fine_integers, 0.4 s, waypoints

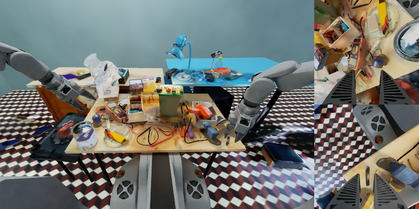R 210 -381 54, 8 -4 -100, 55 84 1, 40. L 355 410 171, 44 -24 -87, -68 53 -50, 72. Base. Camera -238 24 596, 81 -1 -58, -1 -100 1
21034,-38052,5440,8701,29276,-299,4009,35510,40968,17108,-12449,24843,-6148,7177,0,0,0

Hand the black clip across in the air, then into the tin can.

21141,-38070,4839,8774,29534,-341,3369,35542,40982,17162,-12451,24837,-6156,7358,-15,-23,0
